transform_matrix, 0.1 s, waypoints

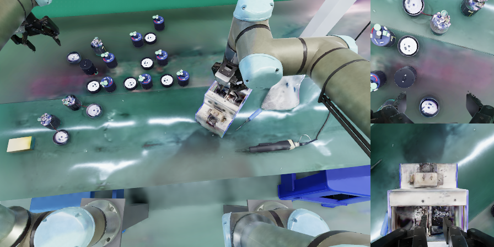R 450 -143 177, -1 0 -100, 57 82 0, 26. L 620 534 200, 0 0 -100, -34 94 0, 87. Camera 82 -2 764, 37 1 -93, 1 -100 -1
right matrix: -0.819 0.574 -0.006 0.450 0.574 0.819 0.002 -0.143 0.006 -0.001 -1.000 0.177; gripper: 0.026
left matrix: -0.941 -0.339 0.001 0.620 -0.339 0.941 0.005 0.534 -0.003 0.004 -1.000 0.200; gripper: 0.087

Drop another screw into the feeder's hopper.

right matrix: -0.724 0.690 -0.006 0.397 0.690 0.724 0.003 -0.143 0.007 -0.002 -1.000 0.238
left matrix: -0.939 -0.344 0.000 0.619 -0.344 0.939 0.005 0.534 -0.002 0.005 -1.000 0.201; gripper: 0.088
